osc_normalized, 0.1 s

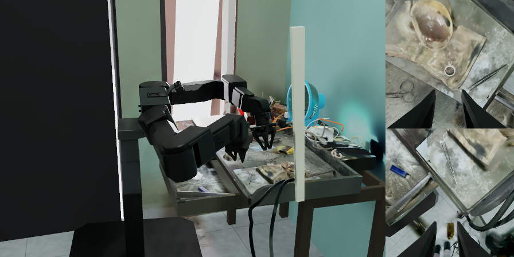R 399 -286 138, 20 28 -94, 81 -58 0, 27. L 555 -123 110, 14 -33 -93, -76 -64 12, 34. Base. Camera 26 -1754 806, 13 93 -34, 99 -14 0

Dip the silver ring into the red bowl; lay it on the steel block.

[0.004, -0.005, 0.014, -0.005, -0.011, -0.003, 0.44, 0.005, -0.006, -0.004, 0.000, 0.000, 0.000, 0.30, 0.000, 0.000, 0.000]
